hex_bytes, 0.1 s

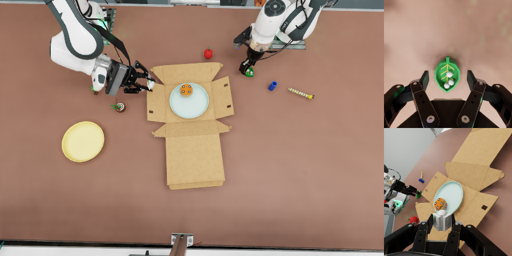R -175 786 454, 79 62 -2, -50 62 -60, 41. L 274 902 608, -1 100 0, 72 1 70, 72. Camera 927, 0 95 32, 100 0 0

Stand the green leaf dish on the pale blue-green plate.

800800800800800800B19800800800800800800309
